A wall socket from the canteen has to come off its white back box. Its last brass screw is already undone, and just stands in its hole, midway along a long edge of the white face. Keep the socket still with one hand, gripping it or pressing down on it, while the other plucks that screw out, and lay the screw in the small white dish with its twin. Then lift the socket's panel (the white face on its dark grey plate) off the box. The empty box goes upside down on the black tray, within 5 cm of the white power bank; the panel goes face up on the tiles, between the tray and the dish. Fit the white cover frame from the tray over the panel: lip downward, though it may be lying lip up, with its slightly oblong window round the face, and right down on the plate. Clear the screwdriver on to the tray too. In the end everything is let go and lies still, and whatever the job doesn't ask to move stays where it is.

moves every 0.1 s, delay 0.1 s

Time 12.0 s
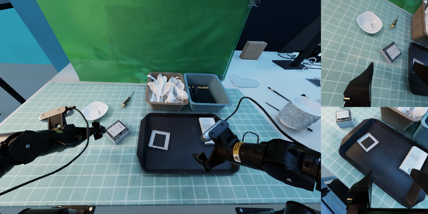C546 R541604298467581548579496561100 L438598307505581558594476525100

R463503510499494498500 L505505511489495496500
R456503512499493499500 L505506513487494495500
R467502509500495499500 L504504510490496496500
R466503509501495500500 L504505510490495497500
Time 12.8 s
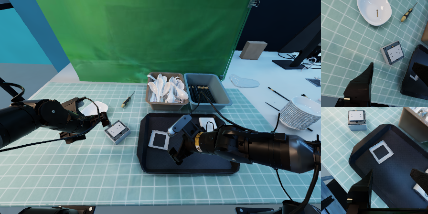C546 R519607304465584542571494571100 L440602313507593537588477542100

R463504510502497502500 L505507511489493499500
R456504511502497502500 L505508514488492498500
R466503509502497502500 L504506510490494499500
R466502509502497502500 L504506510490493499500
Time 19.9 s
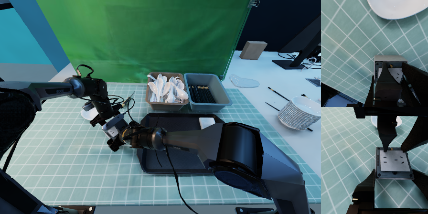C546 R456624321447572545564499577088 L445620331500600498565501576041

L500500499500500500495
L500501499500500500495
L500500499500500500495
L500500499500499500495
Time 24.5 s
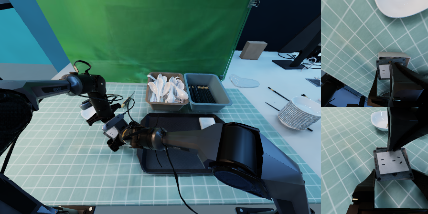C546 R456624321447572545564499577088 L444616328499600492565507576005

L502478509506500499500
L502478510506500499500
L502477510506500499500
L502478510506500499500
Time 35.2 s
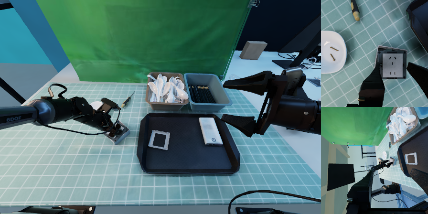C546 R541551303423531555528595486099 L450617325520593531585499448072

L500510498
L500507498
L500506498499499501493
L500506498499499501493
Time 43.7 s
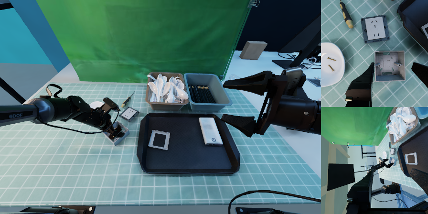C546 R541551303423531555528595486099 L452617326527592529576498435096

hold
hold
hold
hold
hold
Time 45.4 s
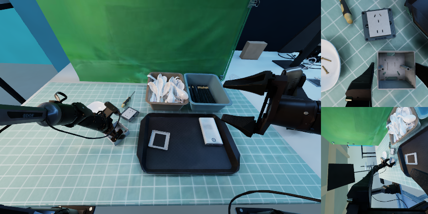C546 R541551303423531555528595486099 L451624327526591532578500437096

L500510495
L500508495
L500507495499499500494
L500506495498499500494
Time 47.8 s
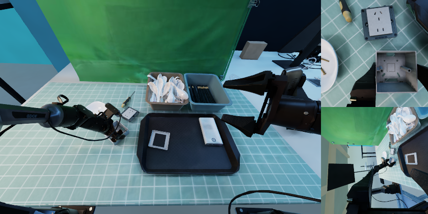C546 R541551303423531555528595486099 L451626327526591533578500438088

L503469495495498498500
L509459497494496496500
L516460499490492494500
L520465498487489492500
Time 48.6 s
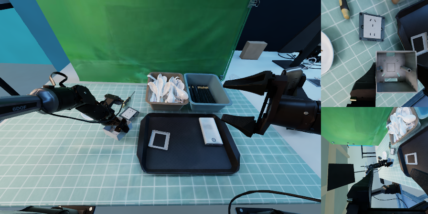C546 R541551303423531555528595486099 L458611324531594516587479455088

L523476494482485491500
L523476495482486491500
L525475495482486490500
L526474495482485490500
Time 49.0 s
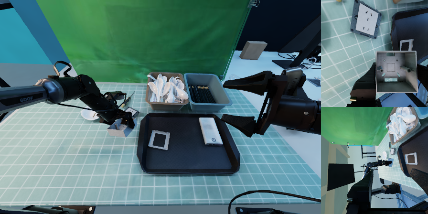C546 R541551303423531555528595486099 L465606322536593503591465476088

L526473495485483489500
L527473495487482489500
L527472495489481489500
L527470496490480489500
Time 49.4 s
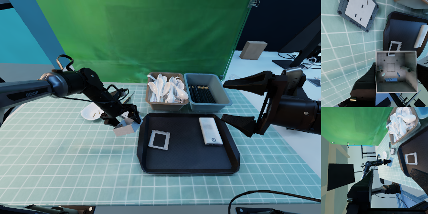C546 R541551303423531555528595486099 L472601320545589495589455501088

L527469496491480488500
L527468496491481487500
L526469496490482487500
L525470495489482487500
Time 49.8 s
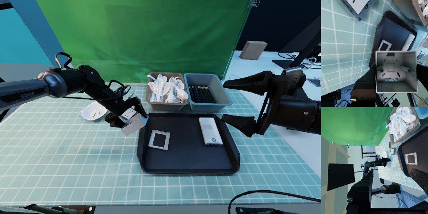C546 R541551303423531555528595486099 L479596319555584497581448526088

L525471494488483487500
L525471493487484486500
L525472492486485486500
L524472492485485486500
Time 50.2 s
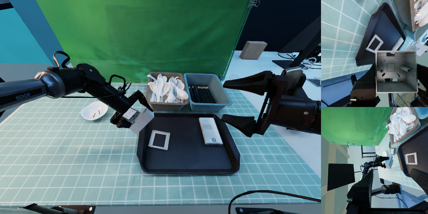C546 R541551303423531555528595486099 L487590319565576498567444549088

L524471492485486486500
L524471491484487486500
L524471491484488486500
L524471491483488486500
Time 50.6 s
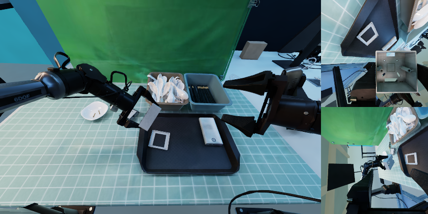C546 R541551303423531555528595486099 L493585317574567498549447569088

L523471491483489485500
L523470491483490485500
L523470491482491485500
L524469490482491485500
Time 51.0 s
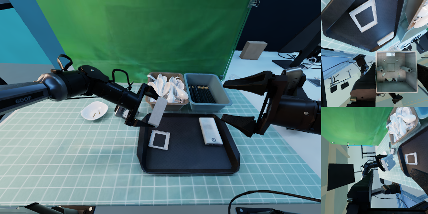C546 R541551303423531555528595486099 L500579316582557498532457585088

L523469490481492485500
L523470490481493485500
L523469491481494485500
L523469491480494485500
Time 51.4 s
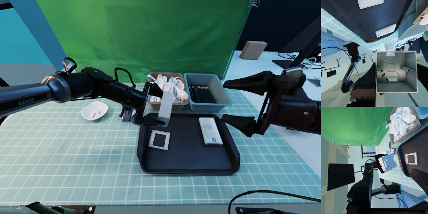C546 R541551303423531555528595486099 L507573314589545497517473595088

L523470492480494485500
L523471492480493486500
R492501503499495500500 L521473494483492487500
R486502506498491501500 L518476496486491490500
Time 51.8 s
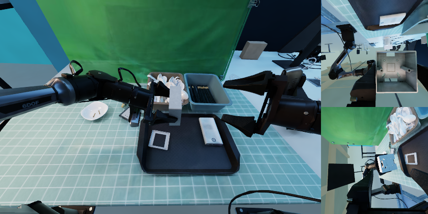C546 R541551303423531555528595487099 L514567312595532496506493600088

R482501507498489501500 L514477497490492491500
R484502507498490501500 L511478497493493493500
R486501506499491501500 L509479497495494493500
R488501505499493501500 L507480497495495494500
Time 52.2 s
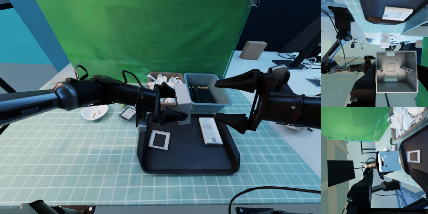C546 R537551304418531547529595487099 L519565311596527501497506600088

R489500505499493501500 L507480497496496494500
R489500504499494501500 L507480497496496494500
R489500504500493501500 L507480497497496494500
R489500504499493501500 L506480497497496494500
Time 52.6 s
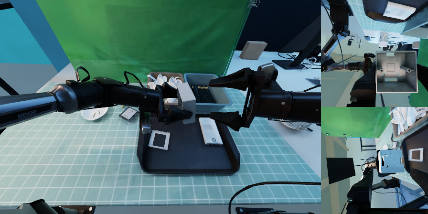C546 R534552305414531541529595487099 L521563311597525505491512599088

R492500504500495501500 L504481497498498494500
R495499502500497501500 L502483497499499495500
R497499501 L501484497500500496500
R497499501 L501485497501500496500
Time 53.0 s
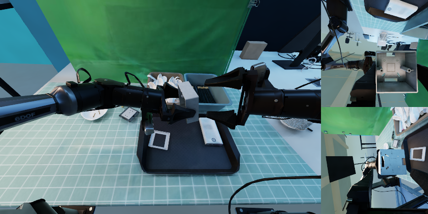C546 R532553306413531538528595487099 L522562311597523508488516598088

R497500501 L501485497501501496500
R498500501 L501485497502501496500
L500486497502501497500
L501489497
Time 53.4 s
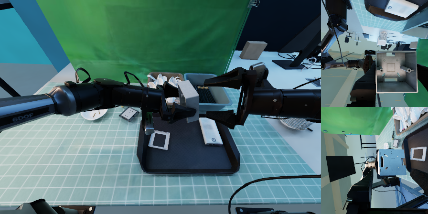C546 R532553307412531537528595487099 L522561311597522508488516598088

L501492498
L501495498
L501497499
hold
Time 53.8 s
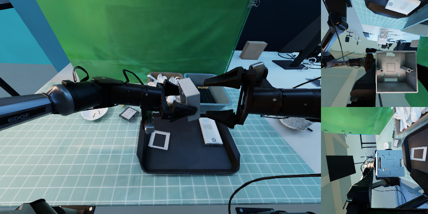C546 R531553307412531537528595488099 L523559311598520508489515598088

hold
hold
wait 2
R497502502500500501500
R494504504500501503500
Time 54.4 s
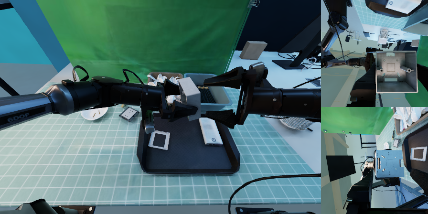C546 R531552307412531536528595488099 L523558311598520508489515598088

R491506506500501504500
R491508508500502504500
R491508509500503502500
R491508508500503501500
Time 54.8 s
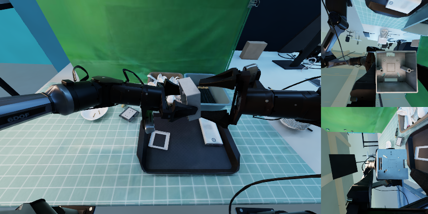C546 R528553307410526535524596489099 L523558311598520508489515598088

R491508507
R491508507
R491508507
R491507507
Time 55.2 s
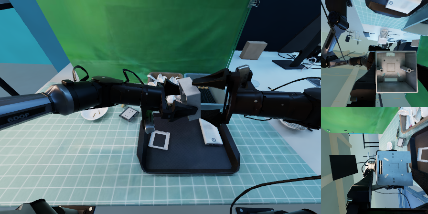C546 R524554309410525536523597489099 L523558311598520508489515598088

R493506507
R493505507
R494504507
R494503506
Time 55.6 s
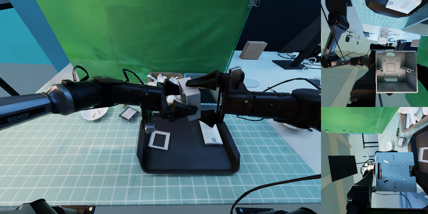C546 R521556310410526536523597488099 L523558311598520508489515598088

R495503506
R497502505
R499501504
R501500503500502499494
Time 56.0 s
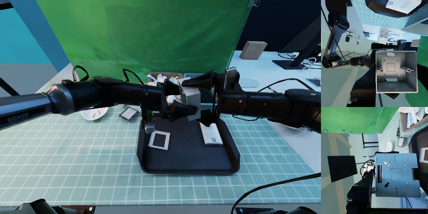C546 R519557311410526536523597488099 L523558311598520508489515598088

R501500503500501499494
R501501503500501499488
R501502502500501499488
R502502502500501499488
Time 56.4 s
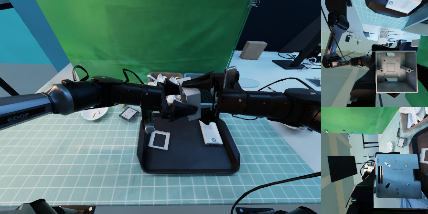C546 R519557312411526536523597488089 L523558311598520508489515598088

R501501501500501500488
R501501501500501500494
R501501501500501500494
R501501501500501500494
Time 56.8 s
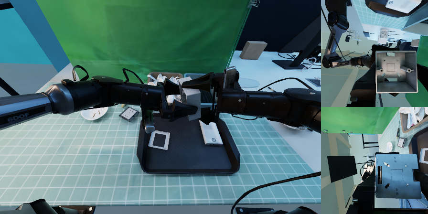C546 R519557312411526536523597488088 L523558311598520508489515598088

R501501500500501500504
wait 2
L500501499500500500514
L499501499500500500513
L499501499500500500509
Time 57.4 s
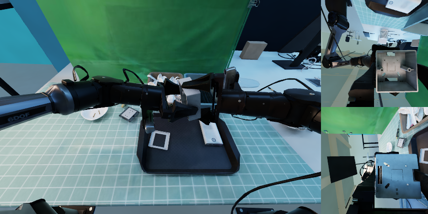C546 R520557312411527538524596488088 L523558311598520508489515598095

R499496498 L499500500
R498496497
R498496497
R498496497 L485498498
R498497497 L471495497
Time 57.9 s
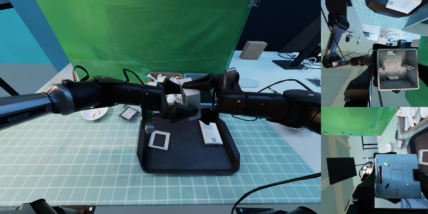C546 R520558313412527539524596487088 L523558310598520508489515598099

R499497498 L460494497500498500500
R499498499 L456496497500496501500
L465498498499496501500
R502508503501499494500 L464502500500492502500
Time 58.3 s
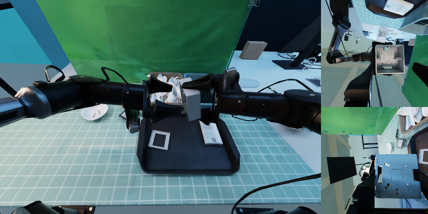C546 R520558312411527538524596488088 L511556310598518511486515598099

R505518506501500488500 L461504502501488502500
R506524507501500486500 L461505502502487503500
R509534511501501481500 L463509509507488507500
R510542515502502477500 L465513515512491512500
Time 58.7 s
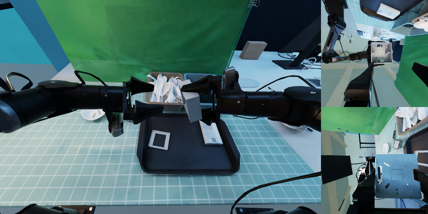C546 R520560312413534537533594491088 L498556310595519523474514596099

R512546517503502474500 L472517520516495516500
R514548518503502473500 L478518522518498519500
R514547518503502473500 L482517524519501520495
R514547518503503472500 L482517528519502520495
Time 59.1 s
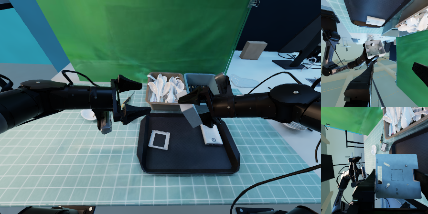C546 R523573315424554537556583494088 L490560315591529531470495595098

R515546518504503472500 L482518530519503521494
R515545519505503473500 L483518530519503521500
R515544519505502473500 L483518530519504521500
R514543519506502474500 L482517530518505521500
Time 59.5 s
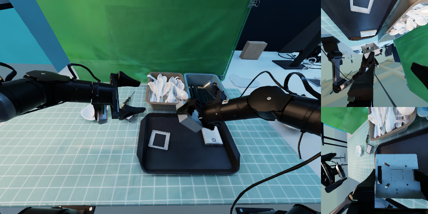C546 R527587318443573539578563496088 L486565321586540532478471593093

R514542519506501474500 L482517530518506521495
R514541519506501474500 L481517529518507521495
R514540519506501474500 L481517529518507521495
R513539519507501474500 L481517530518508521500
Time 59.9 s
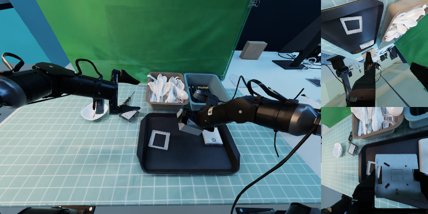C546 R532600322467585541593537498088 L482571328580551532495453588088

R511539519507500475500 L481516530518508521500
R510539519507499476500 L481516530517509521500
R508542515505499480500 L481515529517509520500
R508545511504499483500 L482515529516509520500
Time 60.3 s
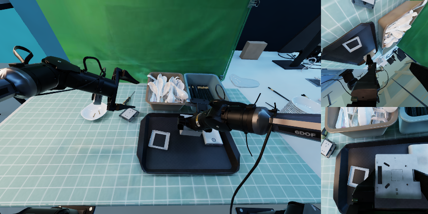C546 R536613327491588547599510499088 L478576335572561532516440578086

R505534507502500489500 L485511523512506515500
R503529503501499494500 L485510524513507515494
R501527500500499497500 L484511526514509517494
R500521499 L482513529516511519494
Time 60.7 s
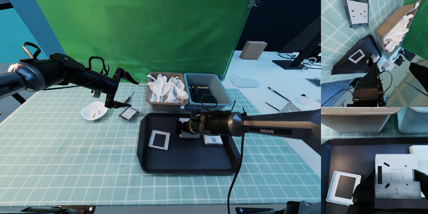C546 R537622329502587550600498498088 L474580341566568533533435568082

R499515498 L481514530516511520500
R499509498 L481514529516512520500
R499508498 L481514530516513521500
R500508497499497500514 L482514530515513521500
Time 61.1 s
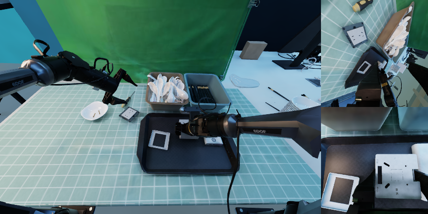C546 R537625330503587550600498497088 L469585348558574534554434553078

R500508497499497500513 L482513530515514521500
R500497498499498500509 L483513529515514520494
R501486499 L483512529515515520494
R501477500 L483512529514515520494
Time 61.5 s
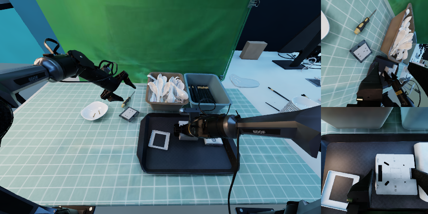C546 R537626329502587549600498500099 L465590355548580535573441535074

R500468502 L484512530514515521500
R501466502 L484512530514515521500
R502466501 L484511530514516521500
R496470498500494499500 L483511530513516520495
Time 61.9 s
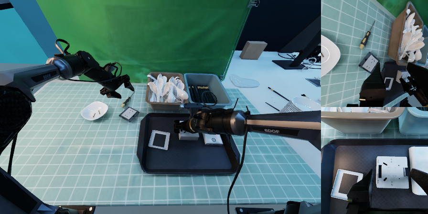C546 R536618329501587549600499500099 L461595361538585536588454514070

R489474496500487499500 L483510530513517520500
R483484494500480499500 L483511530512517520500
R479491493499476499500 L484511530512517521500
R478496493499475499500 L484513530512517521500
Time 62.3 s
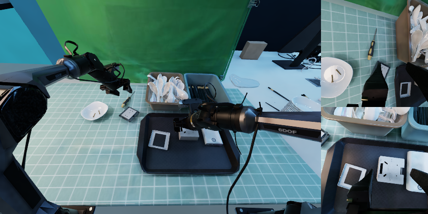C546 R534612328496588547599496514099 L456600368529588538596472493066

R475496494500474501500 L484514530512517520500
R473496495500474501500 L486523528511515518495
R473497495500474501500 L488530526510513516495
R474498495500474501500 L492532520508508511500
